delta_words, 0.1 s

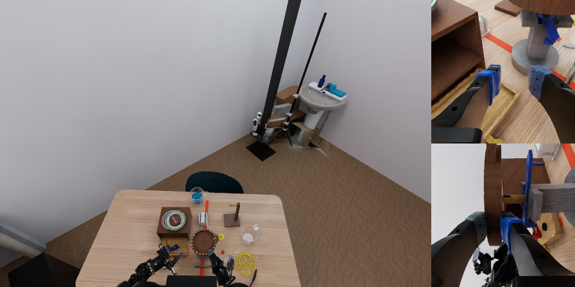R -19 1057 277, -50 7 86, 3 100 -6, 16. L -185 1100 299, 75 30 59, 62 -1 -79, 29. Camera 1204, 0 71 71, 100 -1 0

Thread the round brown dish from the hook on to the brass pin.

R right 0 tipaway 0 close 16 L right 0 open 1
